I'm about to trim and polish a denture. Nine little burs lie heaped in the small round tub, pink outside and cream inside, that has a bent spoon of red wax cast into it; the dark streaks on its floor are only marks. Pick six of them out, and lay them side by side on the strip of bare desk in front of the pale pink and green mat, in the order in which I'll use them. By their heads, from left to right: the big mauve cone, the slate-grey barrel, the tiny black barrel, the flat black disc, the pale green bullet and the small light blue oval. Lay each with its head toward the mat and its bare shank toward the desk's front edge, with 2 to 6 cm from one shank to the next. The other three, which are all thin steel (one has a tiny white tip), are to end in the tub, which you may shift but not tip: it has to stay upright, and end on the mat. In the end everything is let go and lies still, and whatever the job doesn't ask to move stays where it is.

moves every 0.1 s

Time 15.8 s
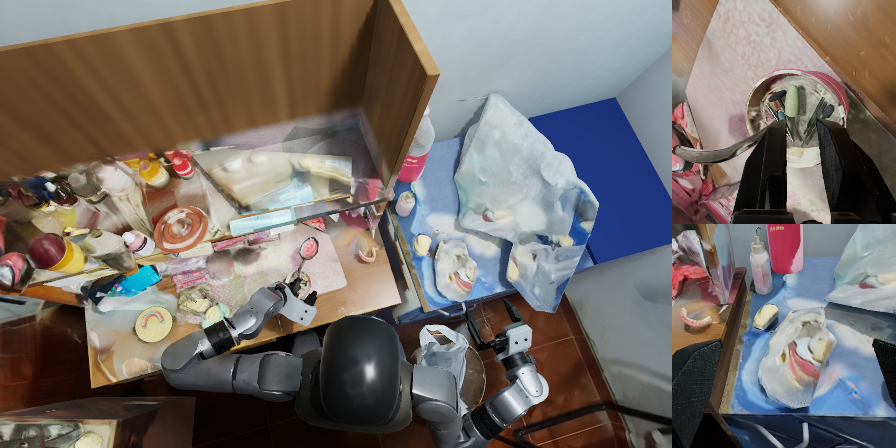C572 R584725274475525594597502526083e564730207 L481756285532591528450541424015e430704246

L499500506502501503500
L498499505
L499497506503500501500
L499497506503500501500
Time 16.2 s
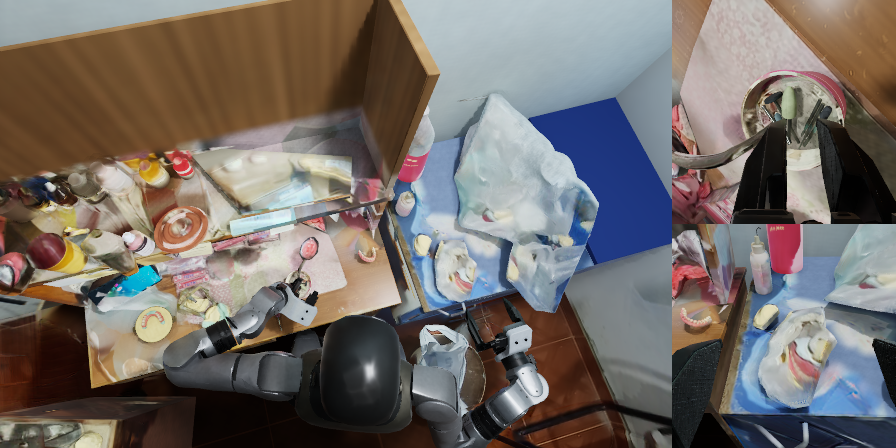C572 R584725274475525594597502526083e564730207 L481757285530591528449540424015e431705246

L499496506503500501500
L500497505
L500498503
L500499502
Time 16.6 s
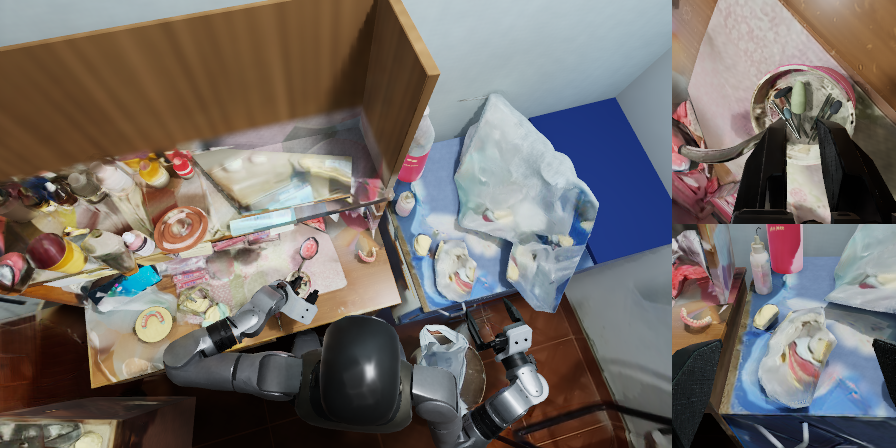C572 R584725274475525594597502526083e564730207 L481756286530591529448541425015e431705247

hold
hold
L500502501
L501503502500498499500
L501504504499497499500
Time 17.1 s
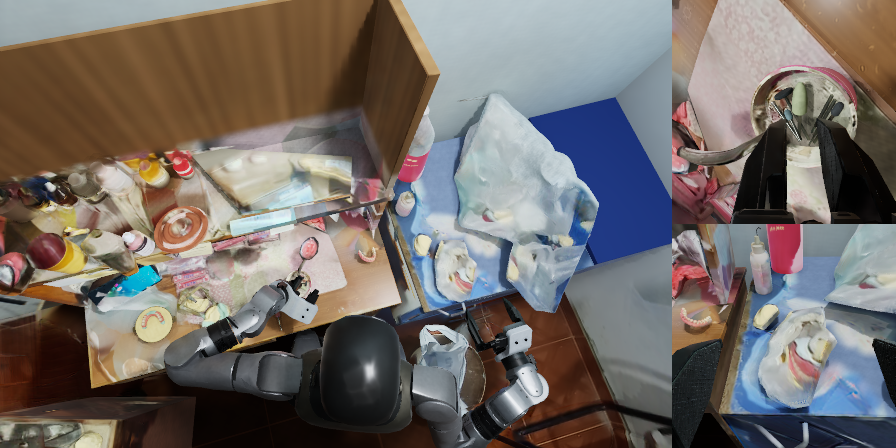C572 R584725274475525594597502526083e564730207 L481757287530591530449542425015e431706247

L501504503499497499500
L501505503
L501506502
L501505502
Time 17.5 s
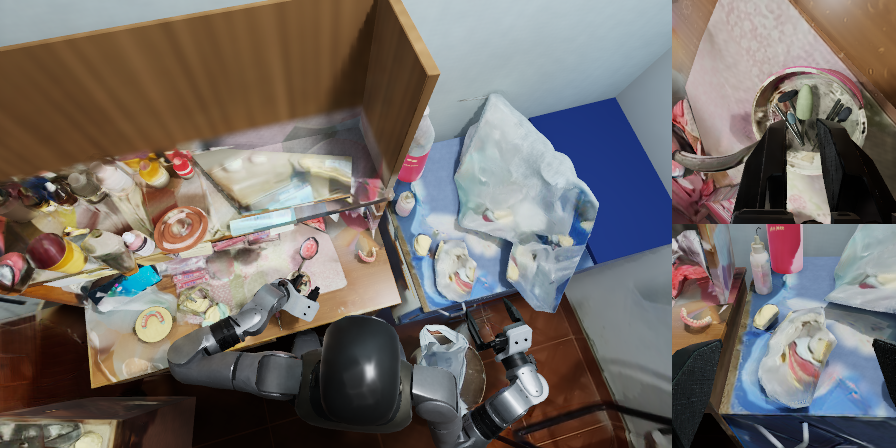C572 R584725274475525594597502526083e564730207 L482758288530591530451542423015e431708248

L500505501
L501505502e503511499
L502505503e503512499
L501503503
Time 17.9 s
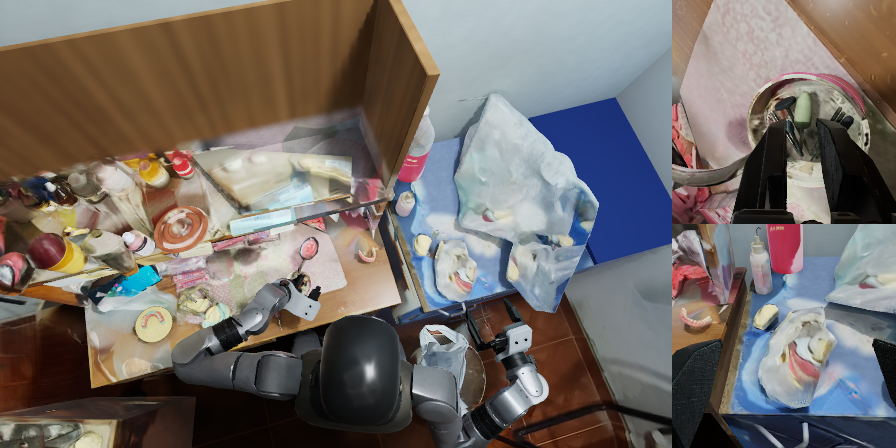C572 R584725274475525594597502526083e564730207 L482760288530591530452541423015e432711247

L499501502
hold
hold
hold
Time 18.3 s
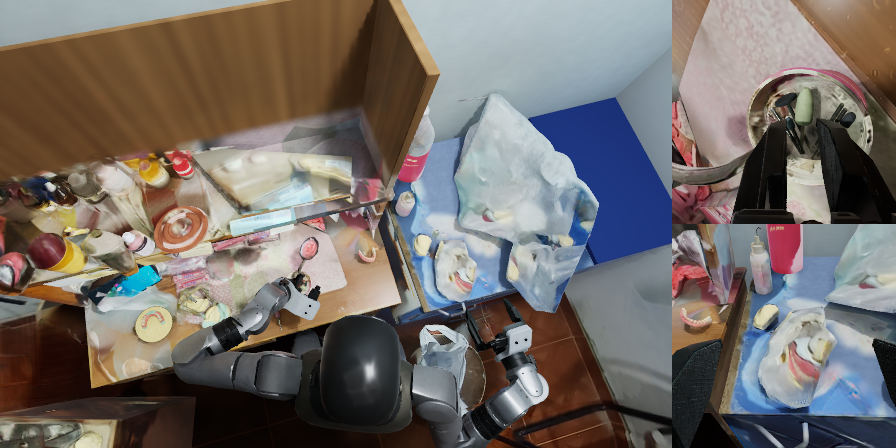C572 R584725274475525594597502526083e564730207 L482760289530591530451541423015e432712247

L501500500500500500484
L501500500500500500484
L500500500500499500492
L500500500500499500492
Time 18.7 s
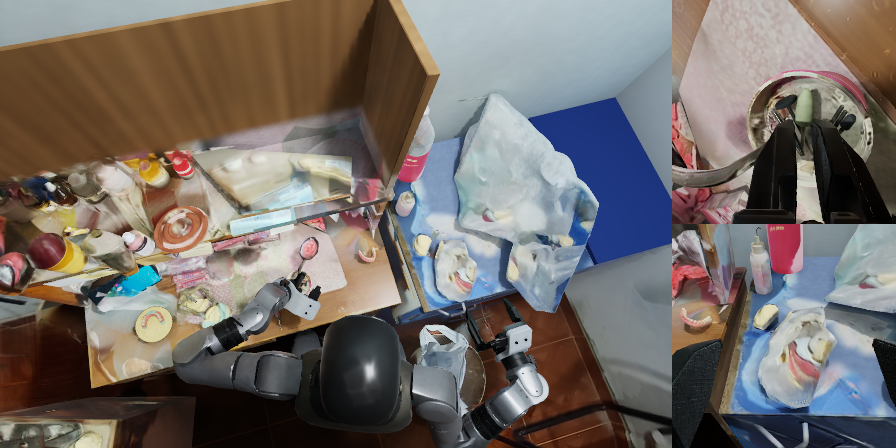C572 R584725274475525594597502526083e564730207 L482761289529591530451541423008e433712247

L501500500500500500492
L501499499
L501498500
L500495500
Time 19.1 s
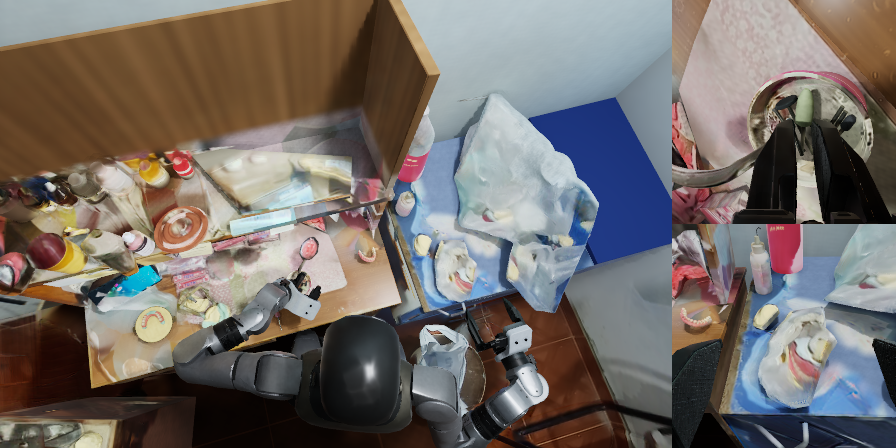C572 R584725274475525594597502526083e564730207 L482760289529591530451541423008e433712248

L499493500
L500490500
L500489499
L500487500
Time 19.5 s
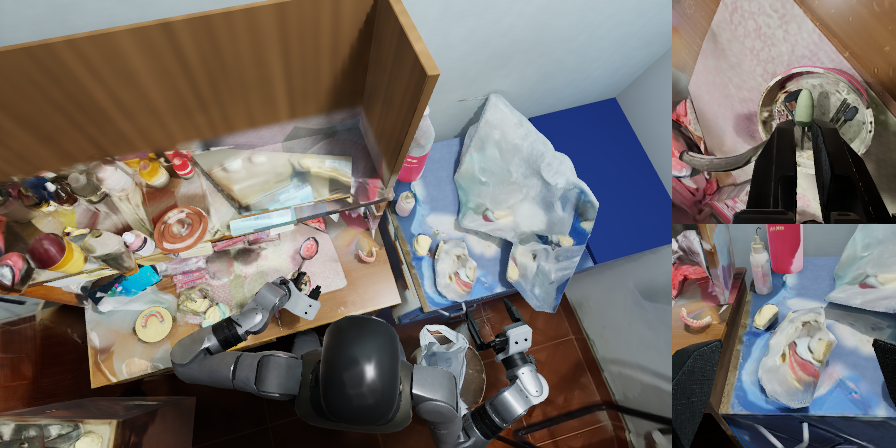C572 R584725274475525594597502526083e564730207 L482757289529591530450541424008e432710248

L500485500e500500500
L501490500e500502499
L501495501
hold
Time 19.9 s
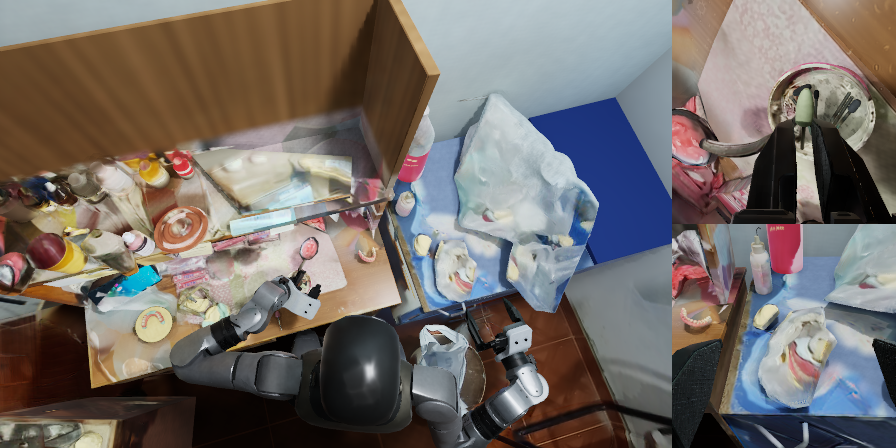C572 R584725274475525594597502526083e564730207 L482754289529591530451541423008e432710247

hold
hold
L505497496501498494492
L510495491503497489492
L512495491504496483492
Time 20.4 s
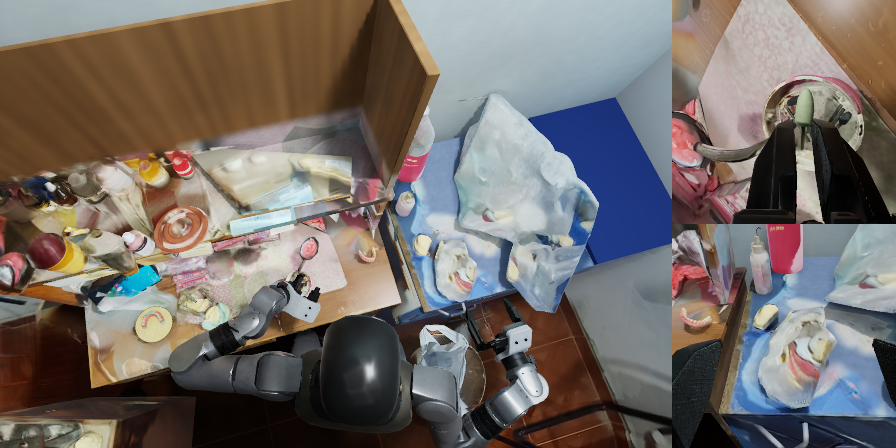C572 R584725274475525594597502526083e564730207 L484754286535588532457545422008e432711243

L512493496507496479492
L512494498507496478492
L511495500508496478492e506510466
L511497499507497477492e508512470
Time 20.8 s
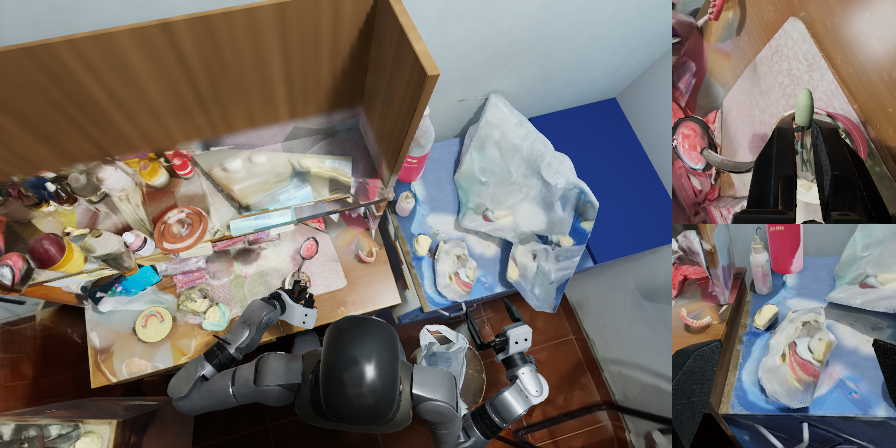C572 R584725274475525594597502526083e564730207 L488753285555573541476560424008e433713232

L510499497506497478492
L510500495505498478492
L511501494504498477492
L508502494485486473492
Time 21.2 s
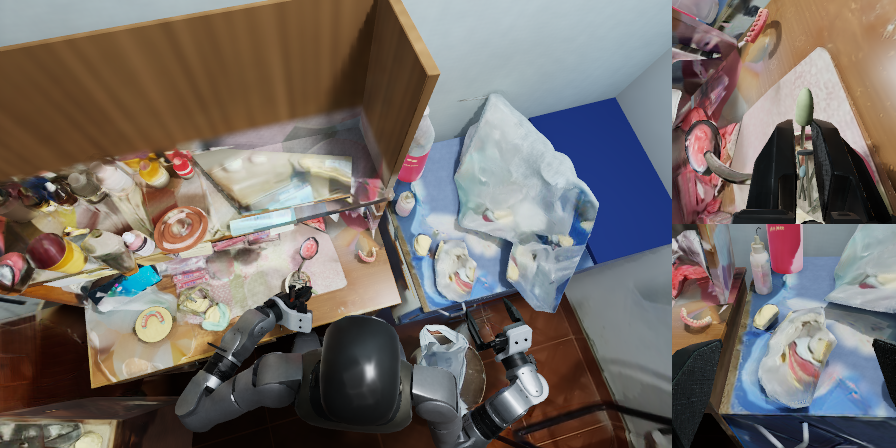C572 R584725274475525594597502526083e564730207 L491753285569554549498568427008e436716224

L505501494466475469492
L503500496453468467492
L503500495451467466492
L503501495450467466492
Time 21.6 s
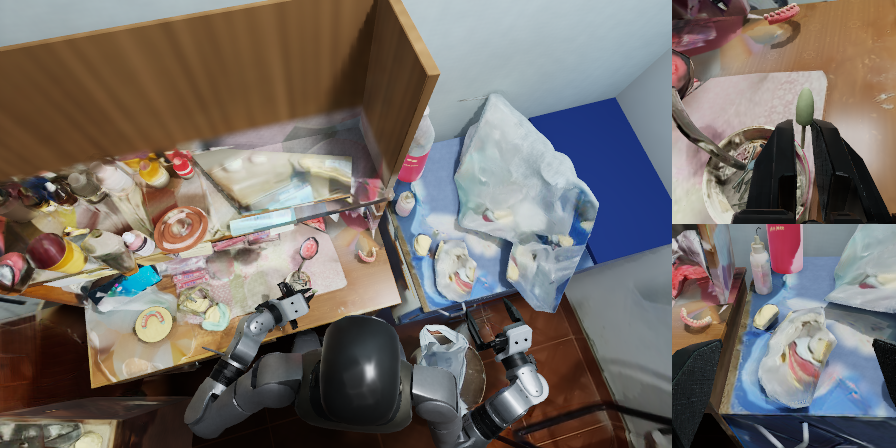C572 R584725274475525594597502526083e564730207 L491752285570550550549518414008e440721221

L503501494450467466492
L504501494450468466492
L504501492450469466492
L510505487460477480492
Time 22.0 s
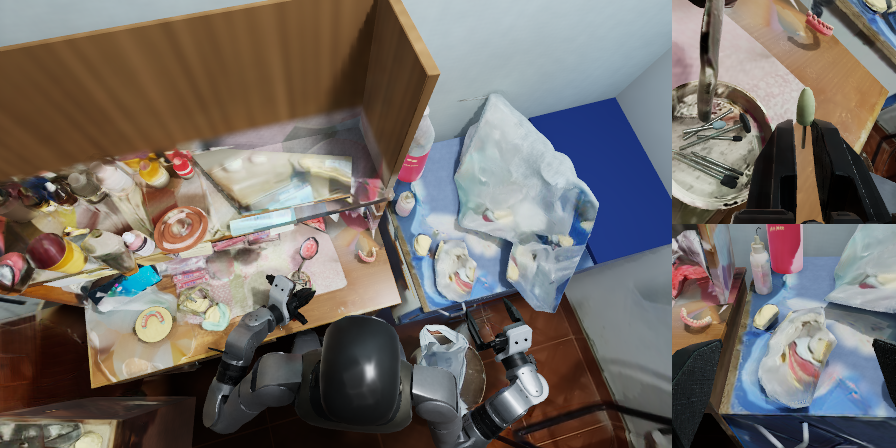C572 R584725274475525594597502526083e564730207 L491752288568550553573453451008e446728222

L515509482470485494492e520521509
L519512480477491503492e516516509
L521511481480492505492
L521513481480492505492
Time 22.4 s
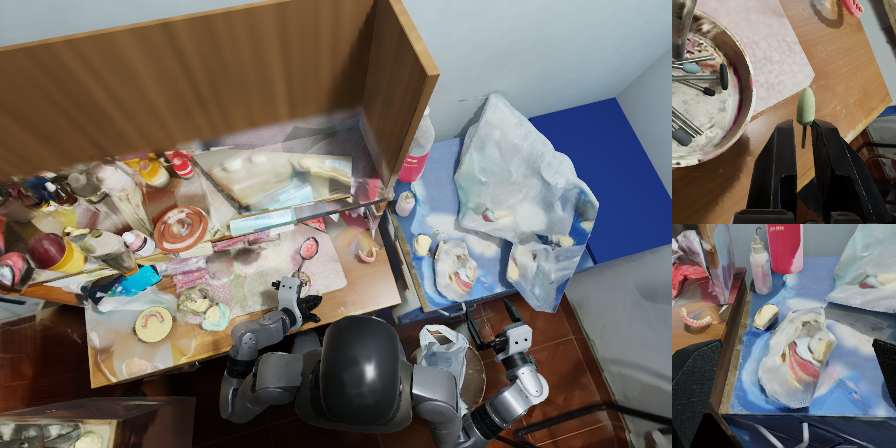C572 R584725274475525594597502526083e564730207 L495756285557566549582447477008e451734226

L521514482480490504492
L519515484481489505492
L517516486483489505492e510507505
L513511488488493503492e505504503
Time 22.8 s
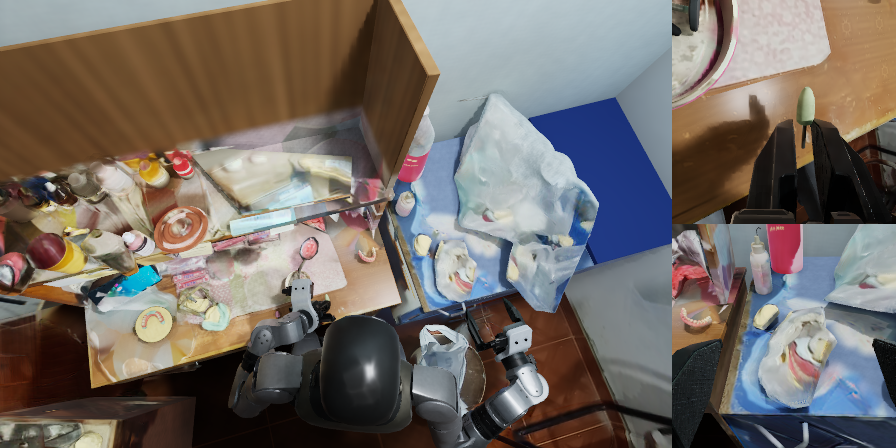C572 R584725274475525594597502526083e564730207 L500761282545579542587451500008e455737228

L509511491492497501492
L505511494496499500492
L505512495
L505510495
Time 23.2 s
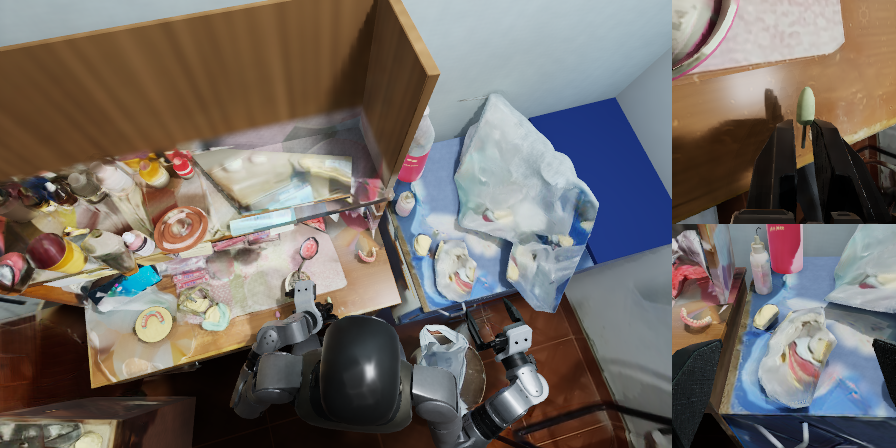C572 R584725274475525594597502526083e564730207 L500765281543581541587452505008e456738227

L504508495
L504506495
L505506495
L505506495
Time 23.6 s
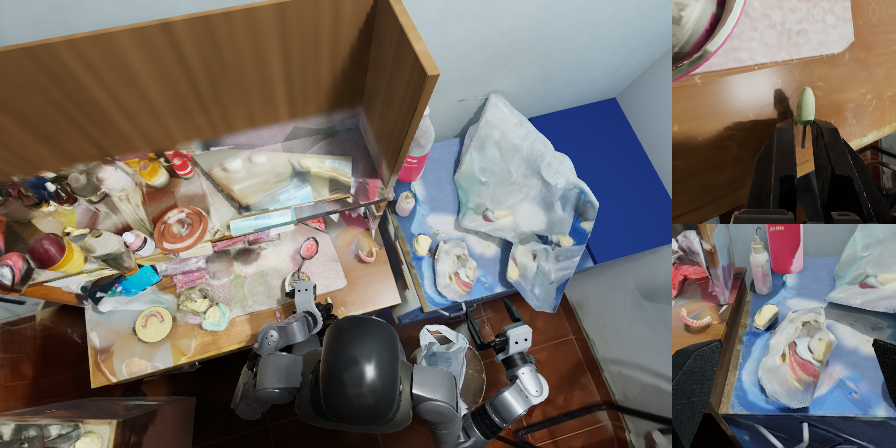C572 R584725274475525594597502526083e564730207 L500767282542581541588452505008e456738227

L505507494
L505505494
L505503495
L504502494
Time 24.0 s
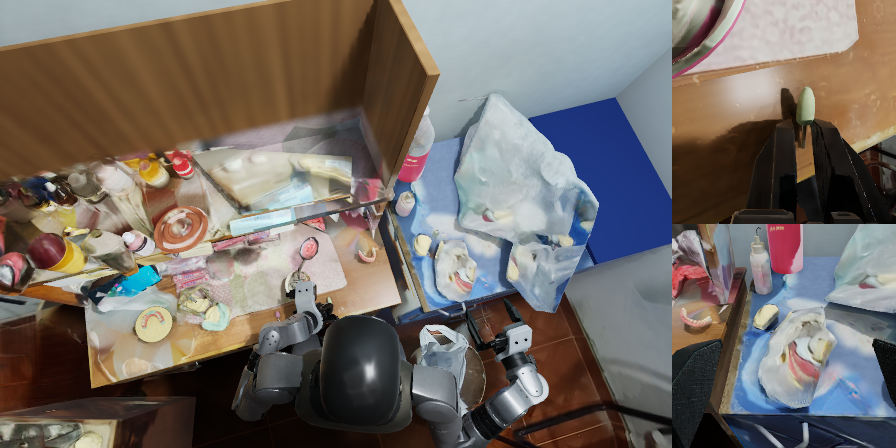C572 R584725274475525594597502526083e564730207 L501768282543581541587451504008e457738226

L504502494
L504502494
L504502494
L503502495
L502501496
L501501497
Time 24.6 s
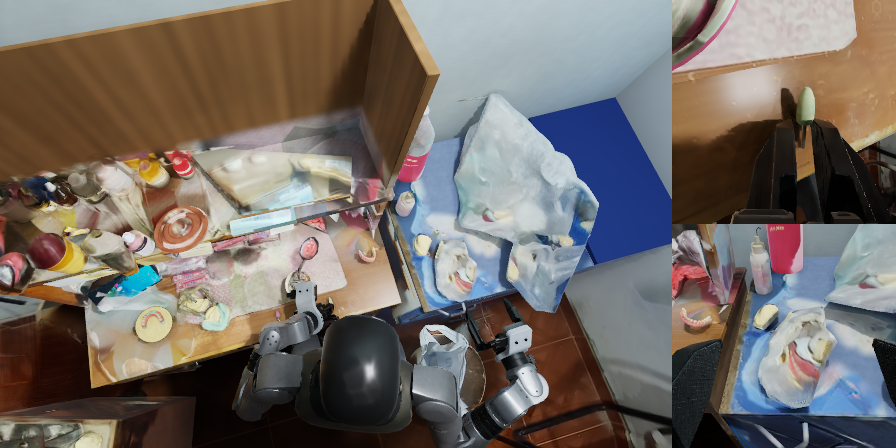C572 R584725274475525594597502526083e564730207 L501768281543580541587451505008e457738226

L501501498
R487502508497497497460 L501500498499500501514
R474505515494494493460 L501500498499500501508
R477505514495494494460
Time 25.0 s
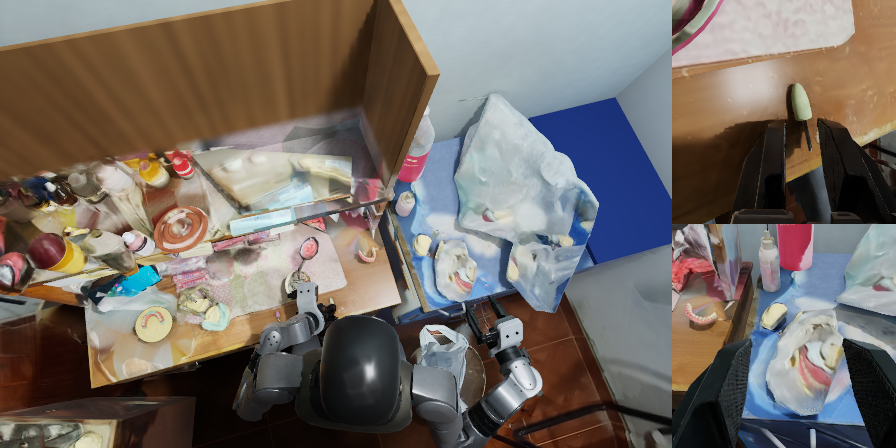C572 R579726277472529592596499530043e565730208 L502768281543581540587451504016e457738226

R476505515495494493467 L499495499
R472506517494493492480 L499490500
R465507520492491491493 L501485500
R476506513494494494500 L503486501
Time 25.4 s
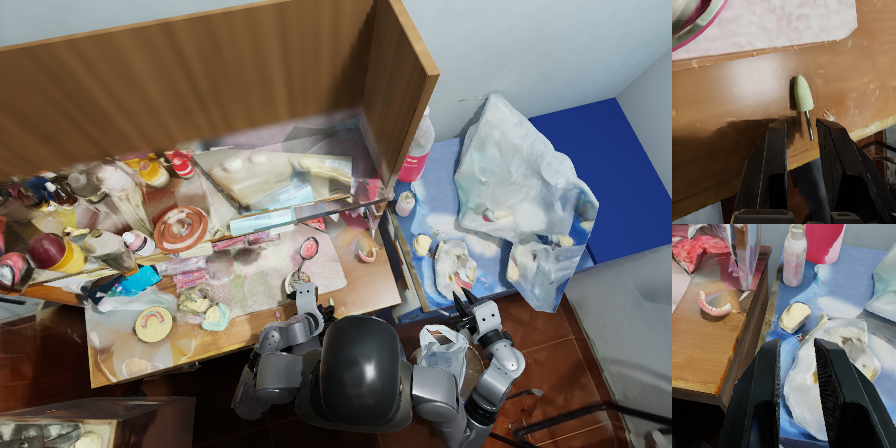C572 R569727283467537587592493539017e569730210 L501766280541583538588454505015e456738227

R476507513494494495500e517494509 L499485502503504499500
R473508516494493494500e525487510 L495484502506507501500
R463508520493489493500 L493481503508509502500
R472506513495492497500 L497485502506506500500e482491508
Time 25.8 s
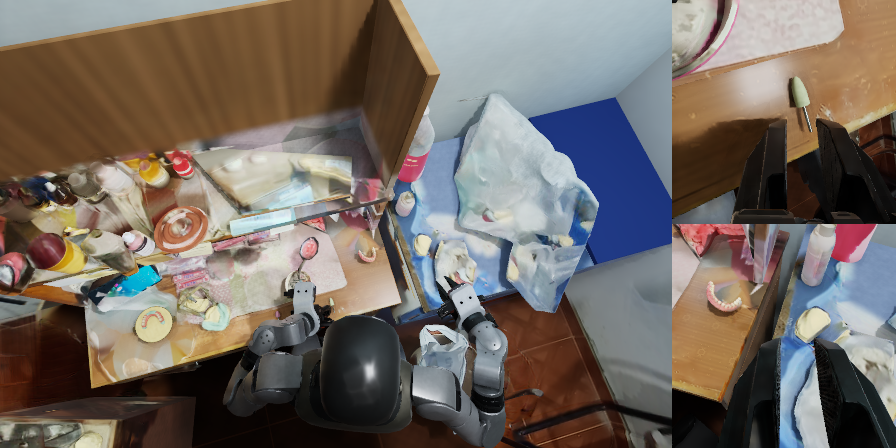C572 R560729289464546581587487547017e577725216 L498762280541582539590457495015e452735229

R471507510495492498500 L493487503506508500500e479487507
R468507513495491497500 L490489502507509501500
R461508515493488495500 L487488502509511502500
R473509508494493497500 L492490503507507501500
